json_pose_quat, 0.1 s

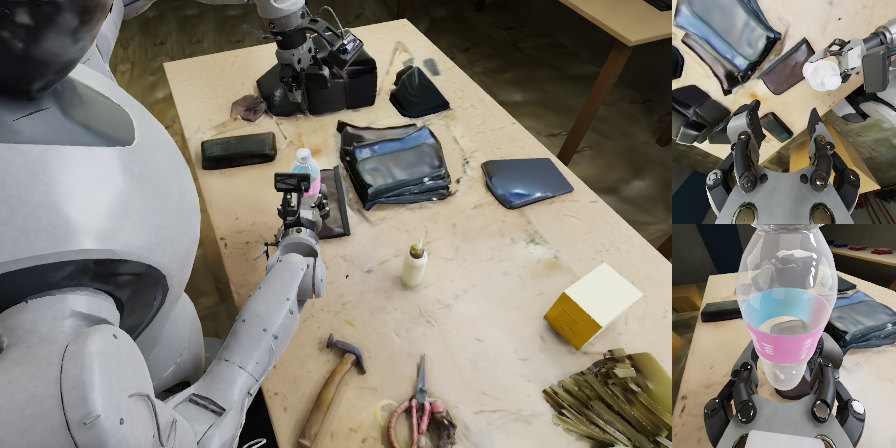R 339 235 127, 37 92 -11, 93 -37 1, 69. L 376 302 318, 19 -12 -97, -73 -68 -6, 60. Camera 173 -413 831, 22 59 -78, 94 -34 0
{"right": {"position": [0.339, 0.235, 0.127], "rotation": [0.373, -0.615, -0.420, -0.554], "gripper": 0.069}, "left": {"position": [0.376, 0.302, 0.318], "rotation": [0.019, 0.910, -0.399, 0.113], "gripper": 0.060}}

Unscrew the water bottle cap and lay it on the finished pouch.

{"right": {"position": [0.337, 0.260, 0.131], "rotation": [0.377, -0.612, -0.418, -0.555], "gripper": 0.050}, "left": {"position": [0.357, 0.308, 0.320], "rotation": [-0.005, 0.897, -0.442, 0.023], "gripper": 0.055}}
